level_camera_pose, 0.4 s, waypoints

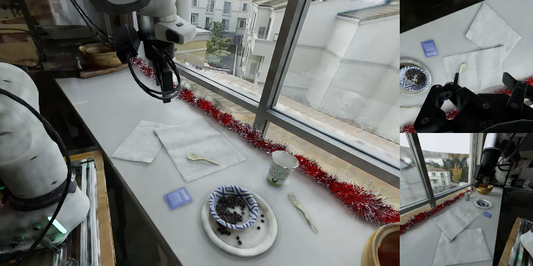R -89 259 543, 1 99 16, -36 -15 92, 87. Camera 558, 5 59 81, 100 -8 0
R478565386501599516464485592087

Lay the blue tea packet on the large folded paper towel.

R480571380501599515463486592087
